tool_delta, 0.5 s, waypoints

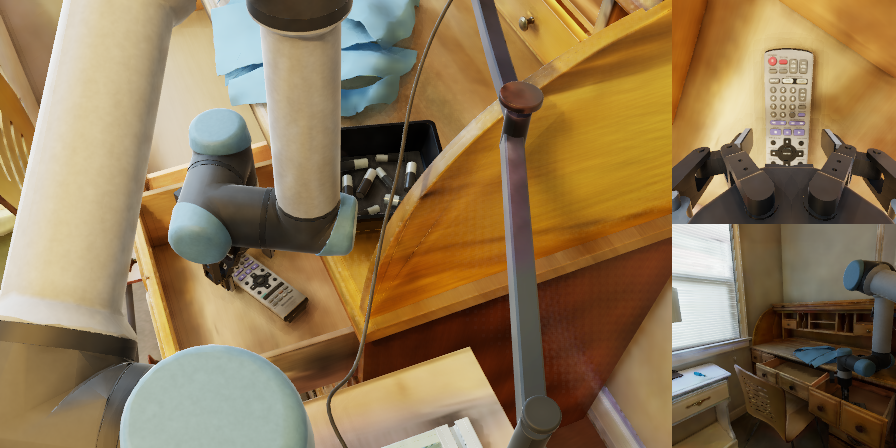R -140 993 679, 4 100 -4, 67 0 74, 75. Camera 854, 0 79 61, 100 0 0

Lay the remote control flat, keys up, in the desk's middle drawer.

R500501518500500500501
